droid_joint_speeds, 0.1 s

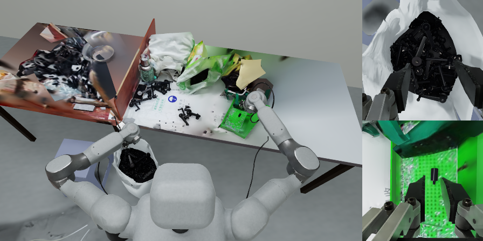R joints 29 38 -61 71 147 -32 59, 703 -381 105, 45 -8 -89, -46 -87 -16, 21. L joints -8 -35 57 -97 -148 -3 -77, 509 333 -57, 20 22 -96, 73 -68 0, 49. Camera -118 8 1173, 56 0 -83, 3 -100 2

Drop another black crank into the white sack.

[0.00, 0.00, 0.00, 0.00, 0.00, 0.00, 0.00, 0.79, -0.12, -0.19, -0.05, -0.02, -0.06, -0.13, -0.29, 0.50]
